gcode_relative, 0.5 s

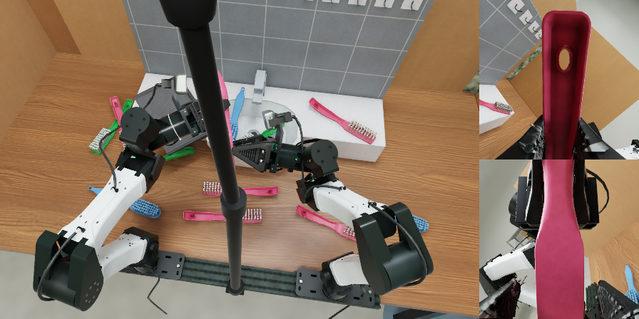R 205 32 323, -6 98 18, 68 18 -72, 57. L 271 67 394, 48 -85 21, -67 -20 72, 26. Camera -210 -34 981, 51 7 -86, 13 -99 0

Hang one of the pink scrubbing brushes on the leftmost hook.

T1 G91 G1 X7.1 Y-53.9 Z-8.7 A-7.3 B-2.3 C-11.7 S56.6
T2 G91 G1 X35.1 Y43.5 Z-4.0 A6.0 B-3.6 C10.7 S21.4
